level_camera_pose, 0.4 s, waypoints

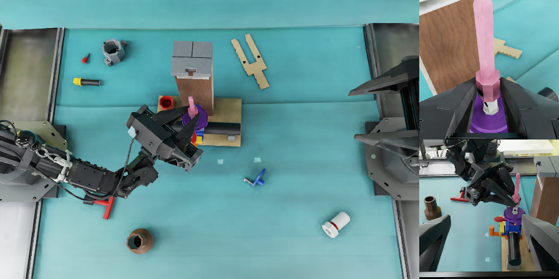R 210 438 157, -99 17 0, 1 1 100, 61. L -49 615 226, 61 26 75, 77 5 -64, 18. Camera 784, -2 96 26, 100 2 0
R552609289401517500501501600061 L488654306561526575577505436018

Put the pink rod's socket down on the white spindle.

R552609289401517500500501600060 L488654308566526571573503432000
